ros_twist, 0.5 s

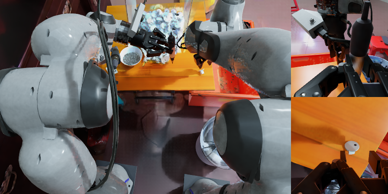R 566 -151 560, -3 1 -100, 49 -87 -3, 46. L 541 14 690, -8 -96 -27, -100 9 0, 26. Camera 65 1 1310, 37 12 -92, 15 -99 -7

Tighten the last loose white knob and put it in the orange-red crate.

right_twist: {linear: {x: 0.000, y: 0.001, z: -0.001}, angular: {x: 0.00, y: 0.00, z: 0.00}}
right_gripper: {position: 0.045}
left_twist: {linear: {x: 0.000, y: 0.000, z: -0.001}, angular: {x: 0.00, y: 0.00, z: 0.00}}
left_gripper: {position: 0.000}
